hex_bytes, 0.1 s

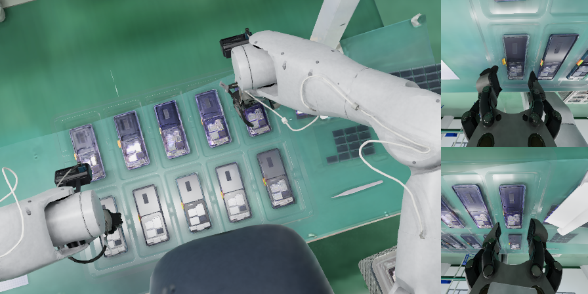R 76 1144 313, 0 100 0, 96 0 28, 58. L -243 1144 47, 0 100 0, 96 0 27, 58. Camera 1202, 0 98 18, 100 0 0

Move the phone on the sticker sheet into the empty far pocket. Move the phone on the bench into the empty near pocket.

6EF8DC76380080080085B87F7487757EC7EB80785D
